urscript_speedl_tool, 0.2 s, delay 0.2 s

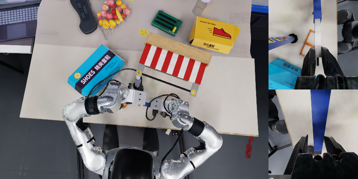R 140 855 73, -25 97 3, 21 2 98, 35. L -9 779 105, 30 95 -8, -20 -2 -98, 12. Camera 919, 1 98 19, 100 -1 0

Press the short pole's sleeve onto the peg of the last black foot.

speedl(in_tool([0.000, 0.000, 0.000, 0.00, 0.00, -0.03]), a=5) # right
rq_move(155) # right
speedl(in_tool([0.000, 0.000, 0.000, 0.00, 0.00, 0.00]), a=5) # left
rq_move(255) # left
